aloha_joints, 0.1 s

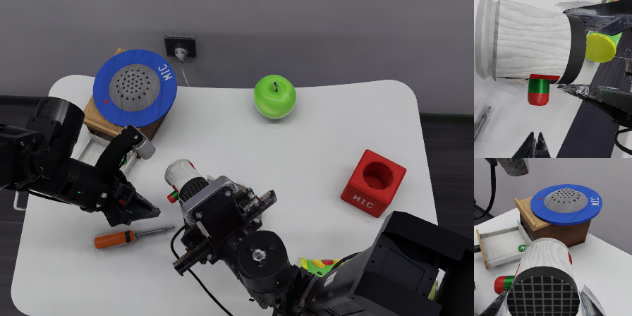R joints 59 114 33 66 23 -2, 290 42 147, 79 56 -26, 60 -79 10, 48. L joints -13 98 53 -34 47 27, 273 112 134, -7 -75 -66, -66 -46 59, 0. Camera 7 0 865, 43 -2 -90, 0 -100 2
[-0.229, 1.713, 0.928, -0.587, 0.816, 0.471, 0.00, 1.035, 1.989, 0.580, 1.160, 0.395, -0.030, 0.54]

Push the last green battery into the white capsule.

[-0.234, 1.718, 0.938, -0.587, 0.816, 0.464, 0.00, 1.035, 1.989, 0.580, 1.160, 0.395, -0.030, 0.43]
